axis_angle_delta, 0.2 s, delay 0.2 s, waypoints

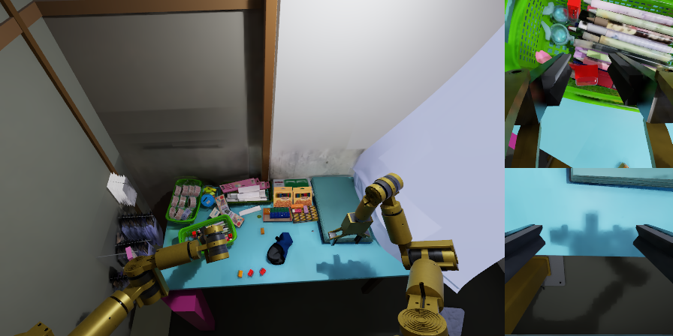R 436 -451 151, 3 1 -100, 2 -100 -1, 91. L 506 140 88, 34 22 -91, 53 -85 0, 41. Camera -41 -56 1217, 65 -2 -76, -5 -100 -1

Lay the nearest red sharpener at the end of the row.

left position: -0.1 0.2 -1.4; rotation: 0.43 0.36 0.83 0.4; gripper: 2.4
